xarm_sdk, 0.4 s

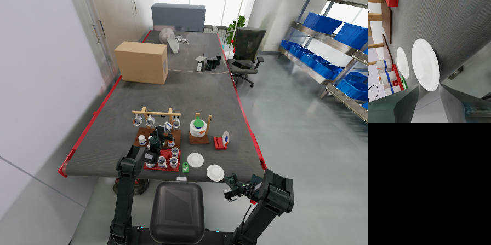R 314 -261 36, 59 59 -55, -43 -35 -83, 30. L 591 146 161, 98 -21 -4, 21 98 0, 56. Camera -72 11 930, 69 1 -72, 6 -100 3
right.set_servo_cartesian([314.5, -261.2, 36.3, -123.5, 2.4, -46.8])
right.set_gripper_position(293)
left.set_servo_cartesian([590.8, 145.6, 160.7, -174.5, 87.5, 173.1])
left.set_gripper_position(542)

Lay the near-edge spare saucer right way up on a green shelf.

right.set_servo_cartesian([305.7, -271.5, 17.1, -112.0, -0.8, -43.1])
right.set_gripper_position(289)
left.set_servo_cartesian([631.5, 150.4, 168.2, -32.8, 87.1, -43.1])
left.set_gripper_position(387)
